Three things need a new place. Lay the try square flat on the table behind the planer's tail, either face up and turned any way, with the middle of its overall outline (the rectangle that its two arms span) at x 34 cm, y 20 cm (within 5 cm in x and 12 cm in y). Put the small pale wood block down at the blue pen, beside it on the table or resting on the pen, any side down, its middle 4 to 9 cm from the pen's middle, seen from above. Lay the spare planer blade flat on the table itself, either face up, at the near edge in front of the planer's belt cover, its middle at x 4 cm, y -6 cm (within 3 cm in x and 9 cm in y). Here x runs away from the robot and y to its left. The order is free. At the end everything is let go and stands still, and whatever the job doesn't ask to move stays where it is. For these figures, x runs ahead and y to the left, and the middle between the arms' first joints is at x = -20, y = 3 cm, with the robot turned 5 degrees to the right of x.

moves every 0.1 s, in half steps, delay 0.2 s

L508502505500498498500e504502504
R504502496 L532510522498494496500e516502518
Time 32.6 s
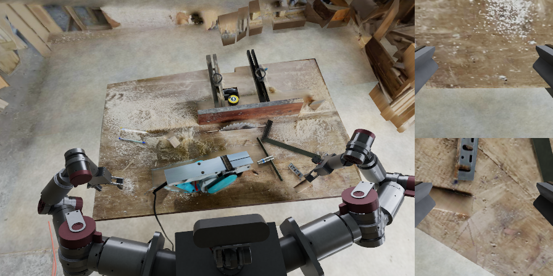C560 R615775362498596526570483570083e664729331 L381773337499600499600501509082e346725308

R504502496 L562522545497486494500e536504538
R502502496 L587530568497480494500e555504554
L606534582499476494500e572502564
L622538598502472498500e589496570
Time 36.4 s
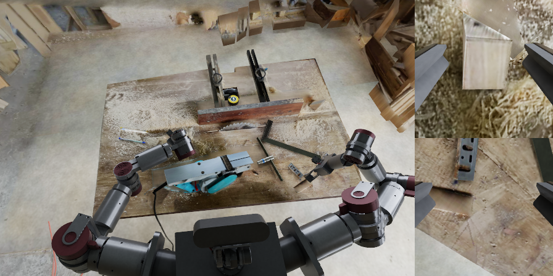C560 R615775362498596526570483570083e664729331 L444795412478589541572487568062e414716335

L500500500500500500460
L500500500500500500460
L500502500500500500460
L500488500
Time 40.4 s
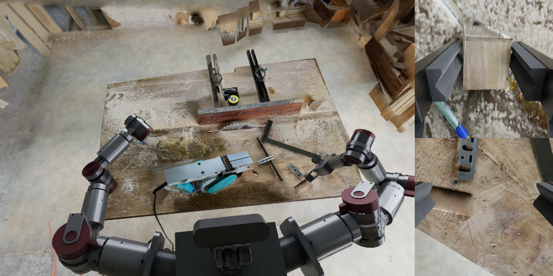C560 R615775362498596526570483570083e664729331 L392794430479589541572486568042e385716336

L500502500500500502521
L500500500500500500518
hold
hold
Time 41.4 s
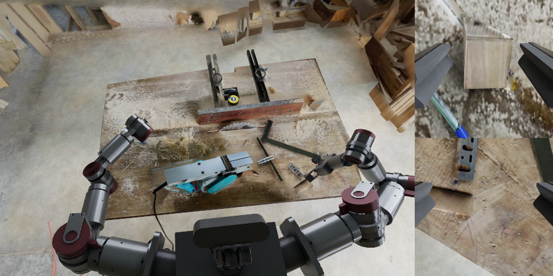C560 R615775362498596526570483570083e664729331 L392794430478589541572487568061e386716336

L500480502
L500480502
L500474500
L500470500
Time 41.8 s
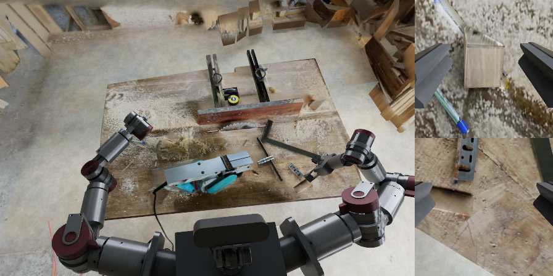C560 R615775362498596526570483570083e664729331 L392789430477589541572487568061e385714336

L500472502
L500480502
L500492500
hold
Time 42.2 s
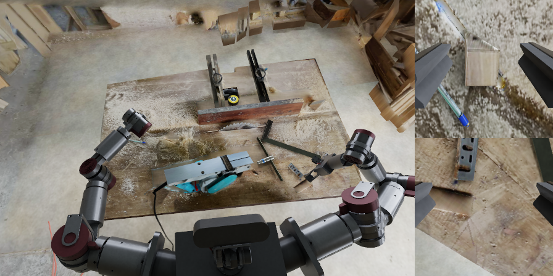C560 R615775362498596526570483570083e664729331 L392783430477589541572487568061e385712337

hold
hold
R479512510499502508500e495514491
R438538532495512526500e485546470
R427564544490522535500e477570447
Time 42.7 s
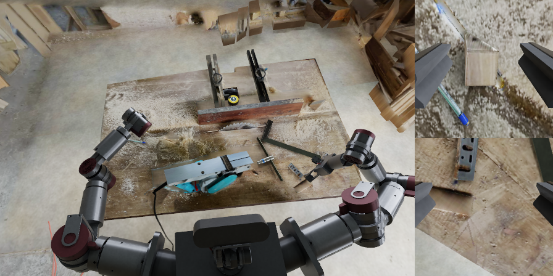C560 R614775363497596526570483570083e663731330 L392783430478589541572487568061e384711337

R454564531491520527500e481560448
R485536506495510512500e493528469
R498512498
hold
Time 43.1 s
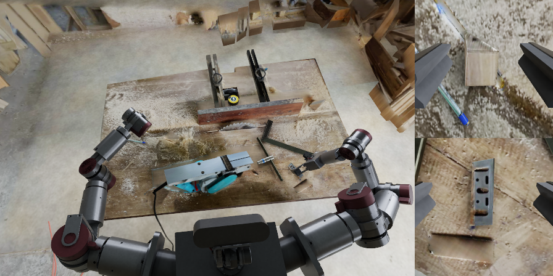C560 R604785370482595524579500562083e660740323 L392783430478589541572487568061e384711337

hold
hold
R498512500500500500475
R498524500500502500475
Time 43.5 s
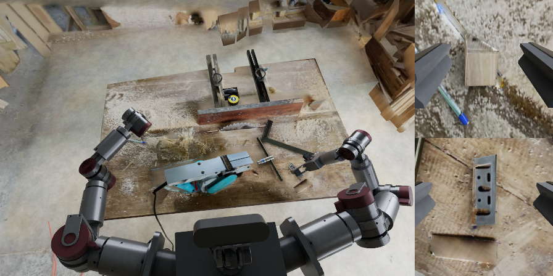C560 R604786370481595523579501561083e660741322 L392783430478589541572487568061e384711337

R498530498500504500483
R498524498
R500524498
R500528498
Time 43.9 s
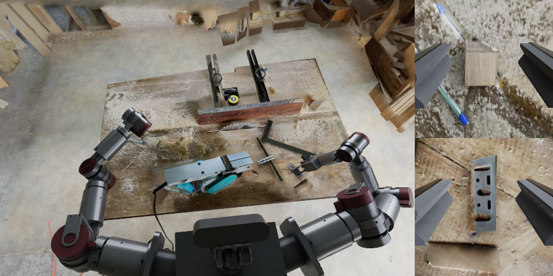C560 R603790371481595524580500560058e661742319 L392783430478589541572487568061e384711337

R500530498
R500522498
R500516498
R500508498498500500460
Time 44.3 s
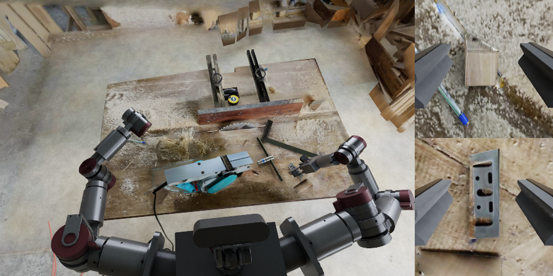C560 R603795371481595525580500559058e662743316 L392783430478589541572487568061e384711337

R500504498498500500460
R500500502500500500460
R500500500500500500465
R500500500500500500465
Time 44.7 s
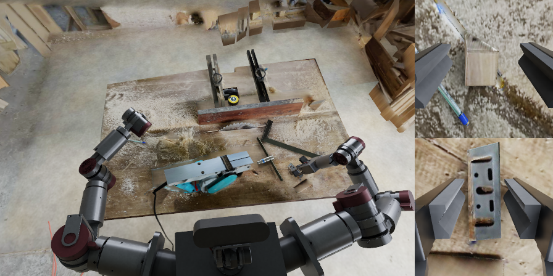C560 R603796370482595524580501559036e662744315 L392783430478589541572487568061e384711337

R500500500500500500465
R500488500
R500476500
R500470502
R500470502
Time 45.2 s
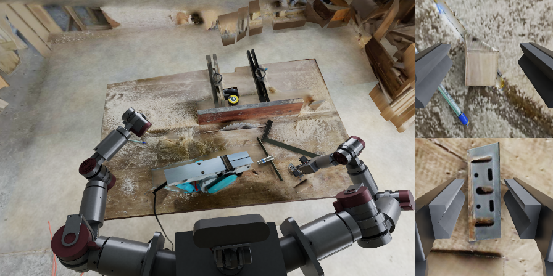C560 R603795370482596523580501559036e661743316 L392783430478589541572487568061e384711337

R500474502
R500474502
R500472504
R500470504
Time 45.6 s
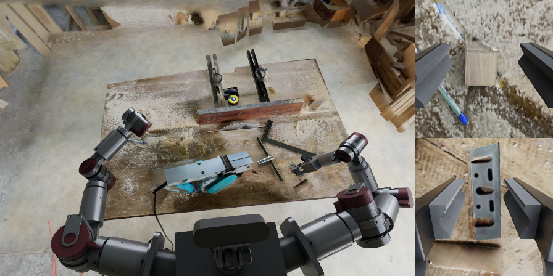C560 R603790370482596523580501559036e660742320 L392783430478589541572487568061e384711337

R500468502
R500472502
R500486504e507484511
R500496502e510488505
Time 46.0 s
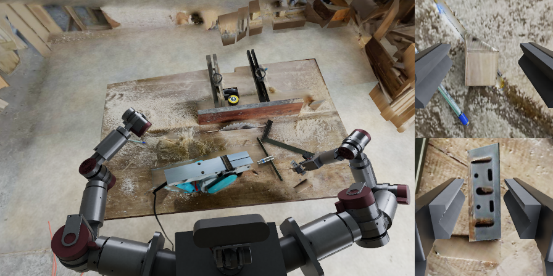C560 R603784370482596523580501559036e659741324 L392783430478589541572487568061e384711337

hold
hold
hold
R452506477493484507490e481512512
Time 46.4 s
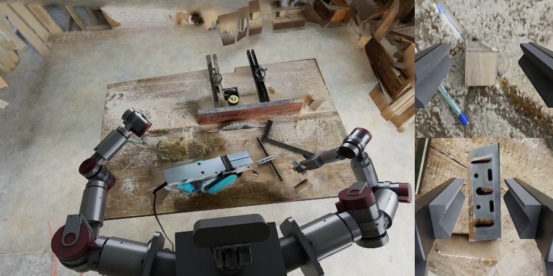C560 R603783370482596523580501559036e658740326 L392783430478589541572487568061e384711337

R350510414482448522490e436534533
R292498359474422531490e402544548
R331486373479432526490e413532543
R424488444493468513490e457512522
R483496488500492504490
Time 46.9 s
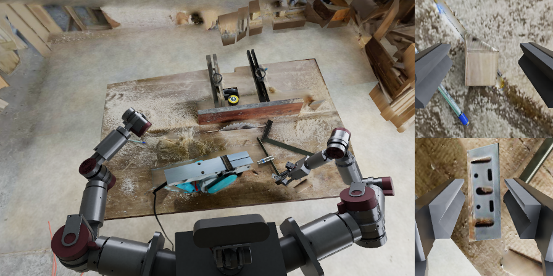C560 R574784350463593500551520584036e648745331 L392783430478589541572487568061e384711337

hold
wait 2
R479500494502492500490e479502512
R430498478508468499490e427506540
R383492463518442498490e370498567
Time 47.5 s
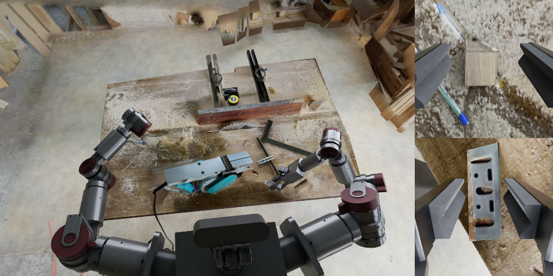C560 R568783346460592495542523588036e641746334 L392783430478589541572487568061e384711337

R372482458529430493490e343480574
R391480464531434489490e350464564
R428482480525452493490e395466541
R470490495512482499490e458484516
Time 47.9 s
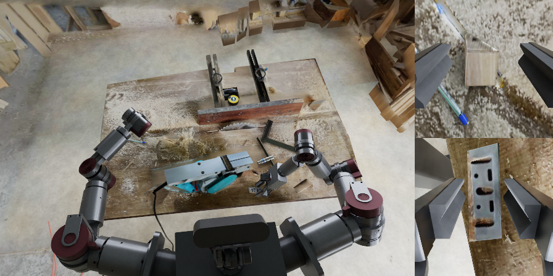C560 R547782338467594493504509600036e620745345 L392783430478589541572487568061e384711337

R492496499
hold
hold
hold
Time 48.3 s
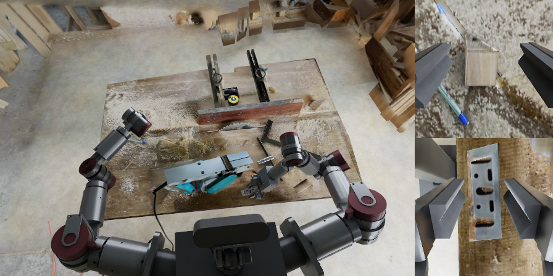C560 R541780337470595497490500599036e609741349 L392783430478589541572487568061e384711337

R494510501
R490522501
R490526501
R490524501
R490524501
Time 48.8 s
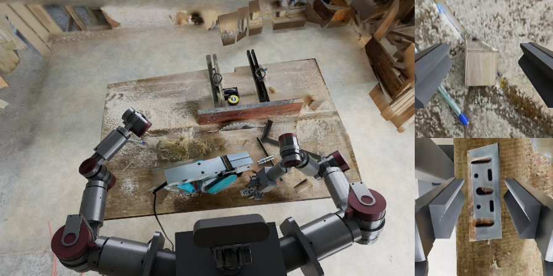C560 R539783337470595497490500599036e610742348 L392783430478589541572487568061e384711337

R490526501
R490526501
R490526501
R488526501
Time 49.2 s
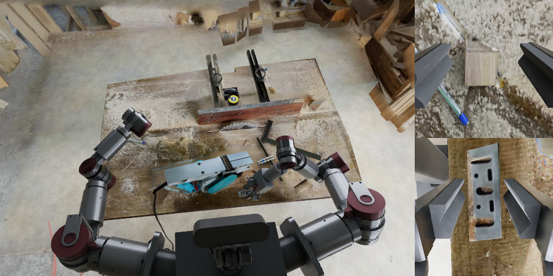C560 R537788338470595497490500599036e611744346 L392783430478589541572487568061e384711337

R492516499e492514485
R494516499e492516483
R492522499
R494520499
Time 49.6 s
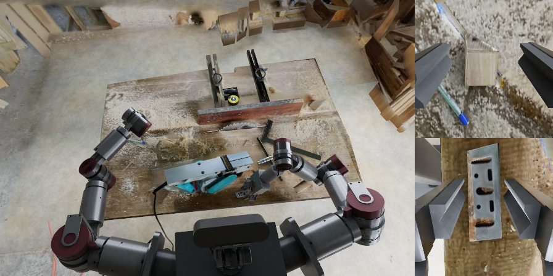C560 R535792338470595497490499599036e611747344 L392783430478589541572487568061e384711337

R498514498
R500508498500500498521
R500502500500500498521
R500498500500500500518
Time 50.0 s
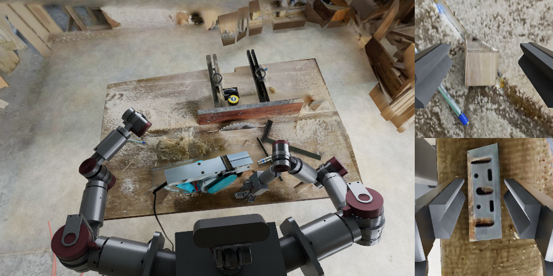C560 R534796338470595497490500599037e611749342 L392783430478589541572487568061e384711337

hold
hold
hold
hold
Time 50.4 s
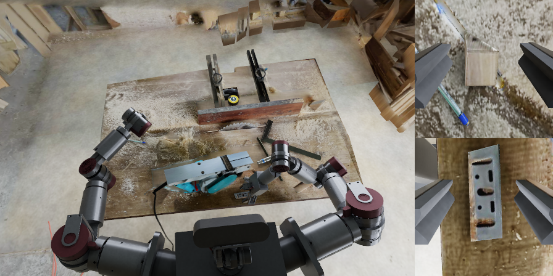C560 R534796337470595497490500600055e611749342 L392783430478589541572487568061e384711337

R500488500
R500476500
R500474502
R506474499e488498501
R512476497e494498499
R513478495
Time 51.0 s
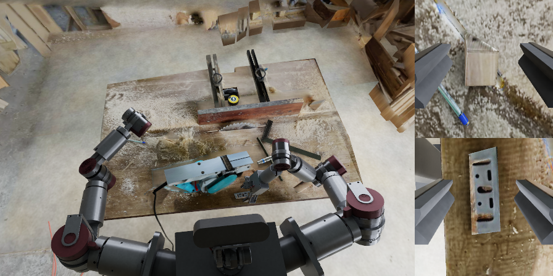C560 R535792338471596497490500600055e609747343 L392783430478589541572487568061e384711337

R515476496
R512480497
R514484498
R519484496
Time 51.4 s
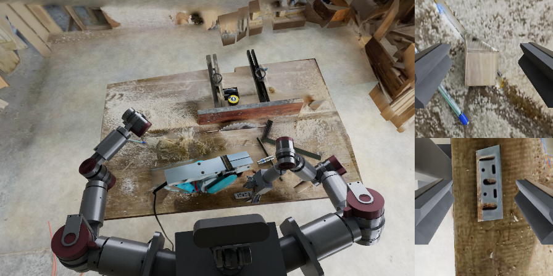C560 R537787336471596497490500600055e608747344 L392783430478589541572487568061e384711337

R519484496
R510490497e511490509
R504496500e509492509
hold
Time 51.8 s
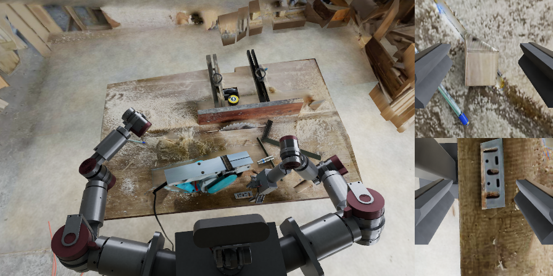C560 R541784335471596497490501600055e609746345 L392783430478589541572487568061e384711337

hold
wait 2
R487486495501500508500e500500500
R454448479503502525500e496496502
R430410460503506543500e489492505
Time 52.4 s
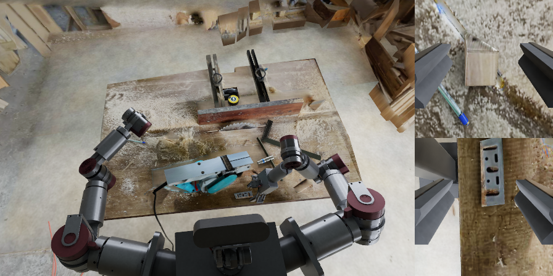C560 R541783335470595497490500600055e609744346 L392783430478589541572487568061e384711337

R425392448505504551500e489490505
R443404446503500545500e489490505
R468436460501498528500e491492505
R488474483501500510500e494496503
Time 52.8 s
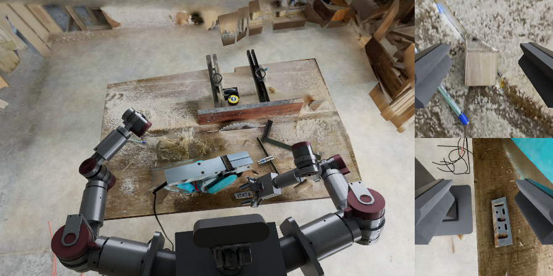C560 R528765327443582501495496600055e608743347 L392783430478589541572487568061e384711337

R496494498
hold
hold
hold
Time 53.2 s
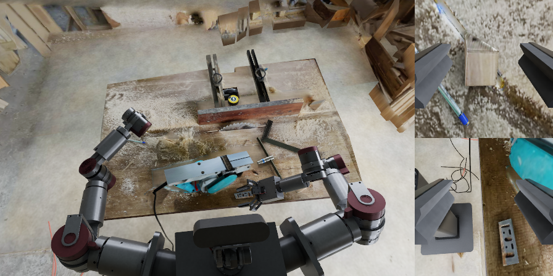C560 R525759323436577501495495600055e607742347 L392783430478589541572487568061e384711337

R497498506498502502500e504502498
R490492521496510504500e502502498
R479484544494520503500e494498501
R471476565491528507500e490496503
R467472587487536509500e492496501
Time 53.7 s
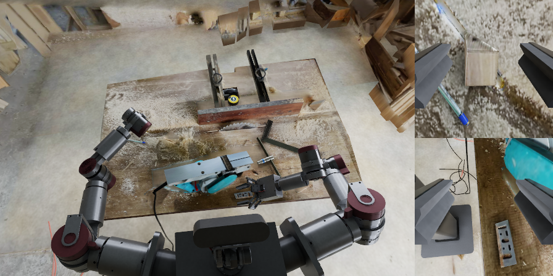C560 R523758327435576503500497600055e607742347 L392783430478589541572487568061e384711337

R470474607483544508500e488496503
R474476626483552508500e486494502
R483484639481558508500e484494502
R496492646479560506500e482494502
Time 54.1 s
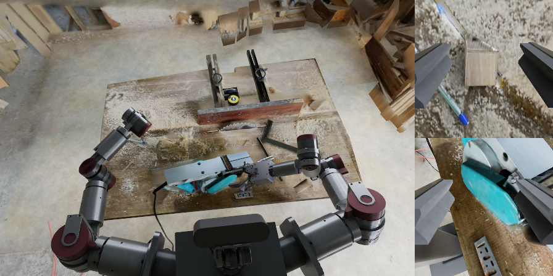C560 R517753347434573514529508595055e605742348 L392783430478589541572487568061e384711337

R514506654477562504500e481492504
R530518654478566502500e481492504
R548532650478568498500e479492504
R563544640481566494500e480490502
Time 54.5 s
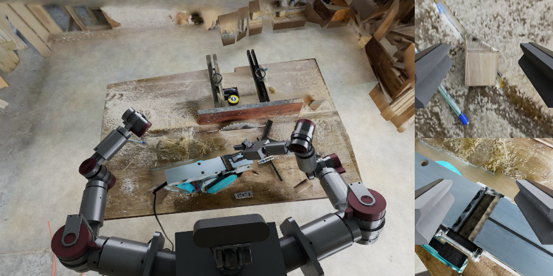C560 R518753379442575532568523570055e602740348 L392783430478589541572487568061e384711337

R577554623481564490500e480492502
R589562606481560488500e482492502
R597566587481558486500e484492500
R600566565484552484500e484494500
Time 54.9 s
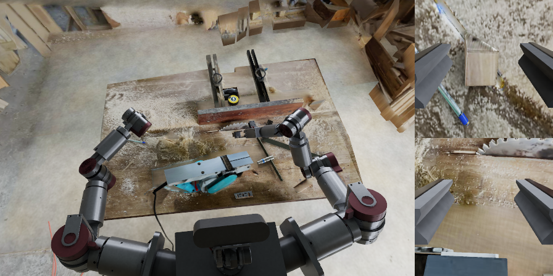C560 R533763407465583543593526525055e598739349 L392783430478589541572487568061e384711337

R599564549486548482500e484494500
R595558534488544481500e486494500
R586548521490536481500e488494501
R575540512492528483500e490496501
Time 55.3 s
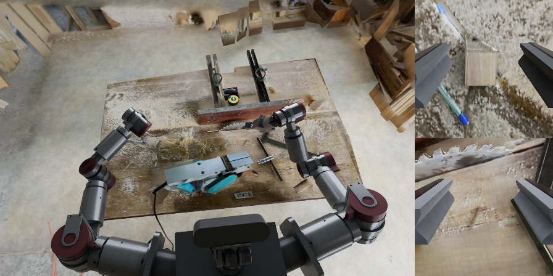C560 R555777420492591541598515485055e595737349 L392783430478589541572487568061e384711337

R562532505494522485500e492496499
R544522501495516489500e494498499
R524510501497510494500e496498500
R510504501e498498500
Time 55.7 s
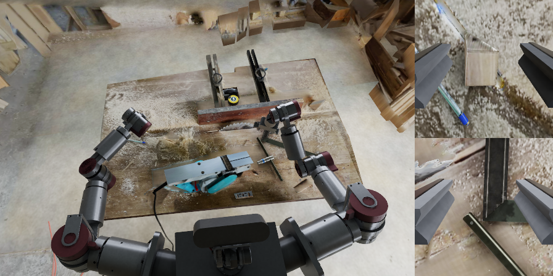C560 R570785422511593536594502466055e593736349 L392783430478589541572487568061e384711337

hold
hold
hold
hold
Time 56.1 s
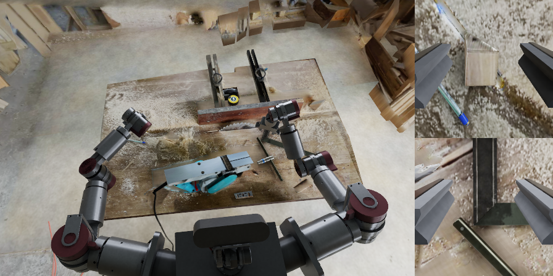C560 R572786422514593535593500462055e592736349 L392783430478589541572487568061e384711337

R502512502502500500496
R504524504
R506530505
R504524502
R502524500
R502526502
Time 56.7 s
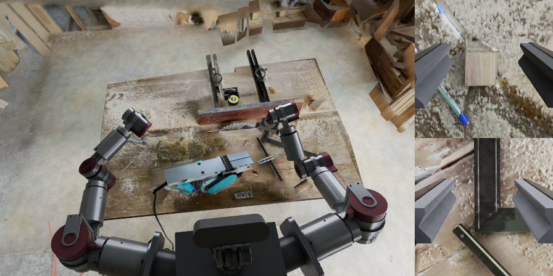C560 R572789424514592536593501463053e593737348 L392783430478589541572487568061e384711337

R502528500
R502518500e491508489
R502512498e489506489
R498512498
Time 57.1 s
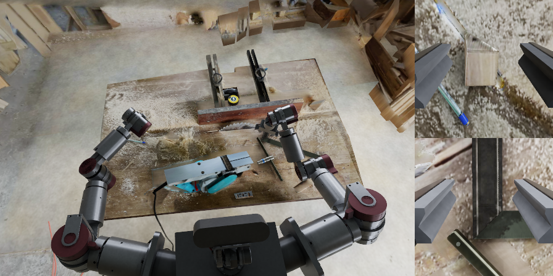C560 R572794424514592536593501462052e593739346 L392783430478589541572487568061e384711337

R498508498498498500460
R500504500498498500460
R500502500500500500461
R500500500500500500471
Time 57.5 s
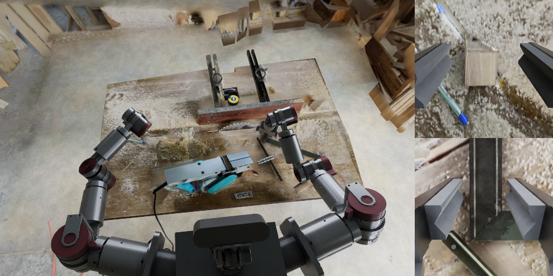C560 R573796424514593535593500463035e592740345 L392783430478589541572487568061e384711337

R500500500500500500471
R500500500500500500471
R500490500
R500476500
R500470500
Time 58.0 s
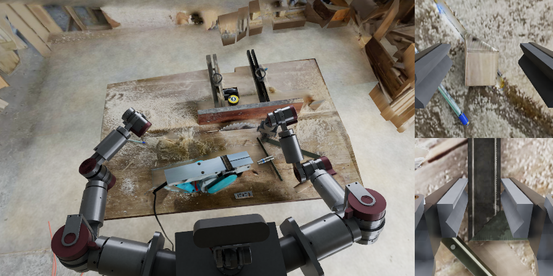C560 R573796424514593535593500463030e592740345 L392783430478589541572487568061e384711337

R500474502
R500476502
R500472500e488492501
R500470502e486490500
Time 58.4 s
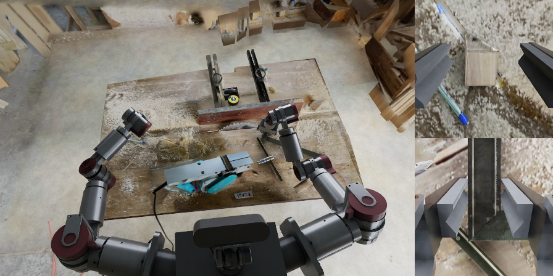C560 R572791424513593535593500463030e591738347 L392783430478589541572487568061e384711337

R498476500
R500488500
R500496502
hold
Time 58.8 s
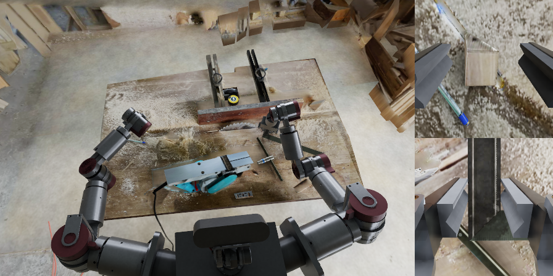C560 R573786424514593535593500463030e590736347 L392783430478589541572487568061e384711337

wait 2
R488492497500496504490e502500500
R459470486496484516490e507494507
R431442472493468527490e513486513
R417416463496458534490e516482518
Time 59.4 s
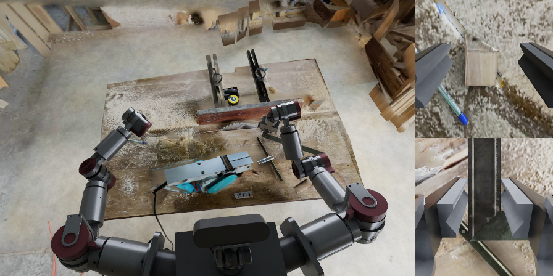C560 R570785423510593534594502466030e590736348 L392783430478589541572487568061e384711337

R422404459501454532490e518480518
R440412461503458526490e516482516
R465442474504474517490e509488511
R487476491503490506490e504496504
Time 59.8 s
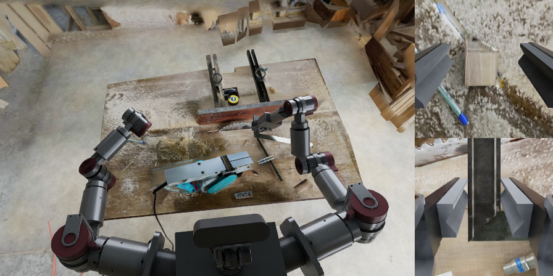C560 R554768415479593530597523497030e593733351 L392783430478589541572487568061e384711337

R498496498
hold
hold
hold
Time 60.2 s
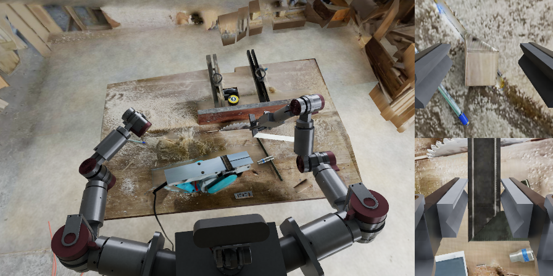C560 R551763412472591530596528504030e594731352 L392783430478589541572487568061e384711337

R486490500502496504490e498496502
R444460500506488521490e494494501
R398416497514478540490e488494499
R373376488519470552490e484492498
R368340478524466561490e484490498
R383318469525468563490e484490498
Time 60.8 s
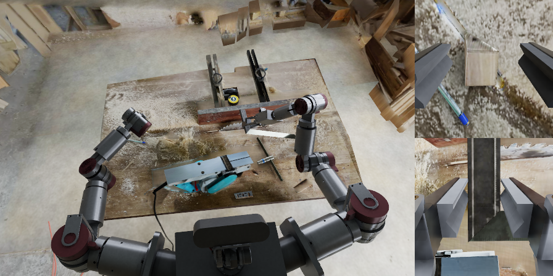C560 R536751412451581531587546518030e592731352 L392783430478589541572487568061e384711337

R413324463522474557490e484492498
R444350464519480546490e488494499
R471404475513488530490e492498497
R491462489505496513490e496500498
